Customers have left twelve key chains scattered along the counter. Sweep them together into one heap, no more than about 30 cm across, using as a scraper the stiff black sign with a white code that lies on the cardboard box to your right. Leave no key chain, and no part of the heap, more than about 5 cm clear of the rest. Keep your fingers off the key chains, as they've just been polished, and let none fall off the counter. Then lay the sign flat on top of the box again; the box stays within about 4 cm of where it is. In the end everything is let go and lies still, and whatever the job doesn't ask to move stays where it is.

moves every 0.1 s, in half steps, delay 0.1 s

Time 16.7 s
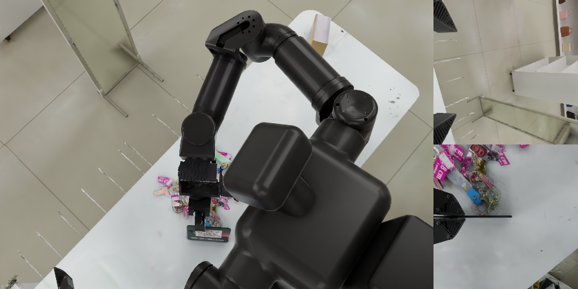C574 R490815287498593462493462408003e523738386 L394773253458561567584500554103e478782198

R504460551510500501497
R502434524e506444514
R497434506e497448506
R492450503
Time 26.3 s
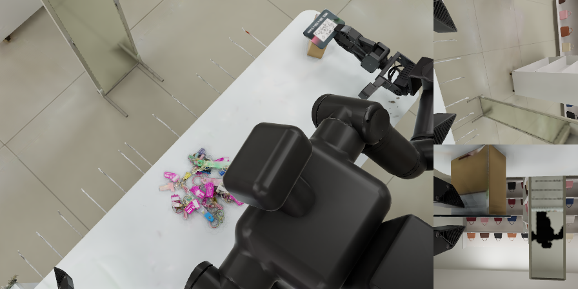C574 R590805430425499566500400499026e626774323 L394773253458561567584500554103e478782198

R519506477
R529502473
R535498470
R541486467499502499528
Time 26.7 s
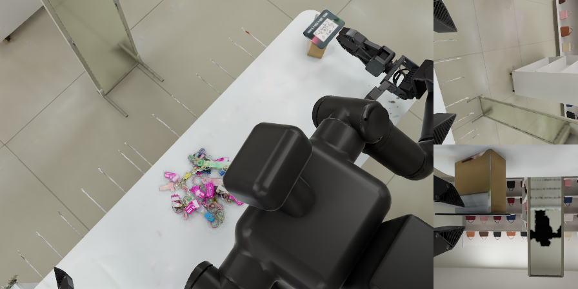C574 R594804425424500565500400499027e629769321 L394773253458561567584500554103e478782198

R541476467499502499528e528458474
R532476476499500499521e527458481
R520490480497498497507
R507492490
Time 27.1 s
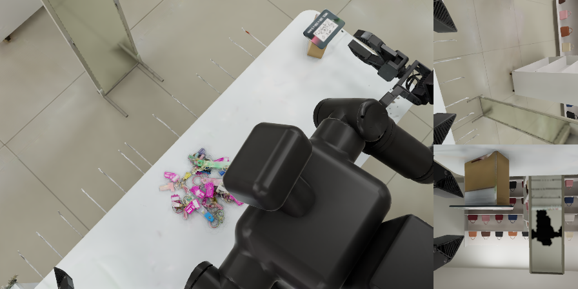C574 R601800420424500565500400500054e632764317 L394773253458561567584500554103e478782198

R504496496
hold
hold
hold
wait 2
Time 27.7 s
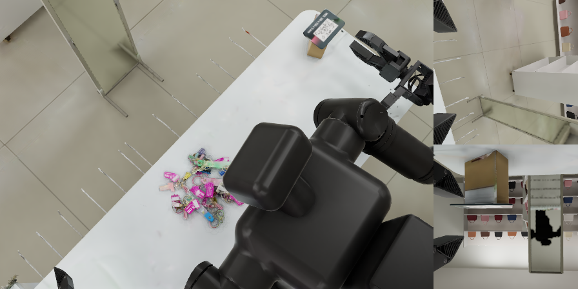C574 R601800420424500565500400500054e633763317 L394773253458561567584500554103e478782198

hold
hold
hold
hold
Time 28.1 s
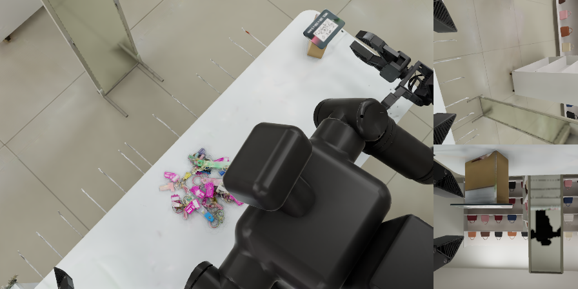C574 R601800420424500565500400500054e633763317 L394773253458561567584500554103e478782198

hold
hold
hold
hold
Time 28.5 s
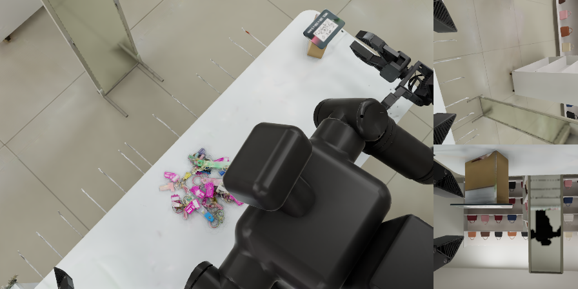C574 R601800420424500565500400500054e633763317 L394773253458561567584500554103e478782198

done
